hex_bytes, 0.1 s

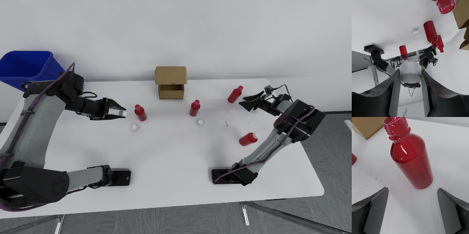R 464 663 454, -75 10 66, 65 32 69, 77. L -223 488 254, 53 83 18, 6 -25 97, 31. Camera 728, 3 90 44, 100 -3 0

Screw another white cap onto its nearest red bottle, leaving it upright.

8008008008008008001998117F57F38198097CBCBB
